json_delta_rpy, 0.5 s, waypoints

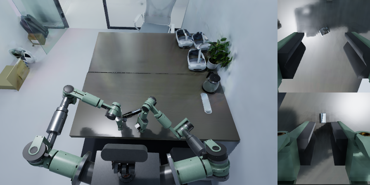R 337 -50 21, -7 11 -99, 83 56 0, 17. L 360 110 41, 0 0 -100, -99 -10 0, 47. Camera -124 -50 1249, 56 2 -83, 4 -100 1

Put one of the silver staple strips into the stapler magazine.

{"right": {"position": {"x": 0.1, "y": 1.6, "z": -5.9}, "rotation": {"roll": 0.0, "pitch": -0.1, "yaw": 0.1}, "grip": 0.24}, "left": {"position": {"x": 0.0, "y": 0.1, "z": -0.1}, "grip": 0.64}}
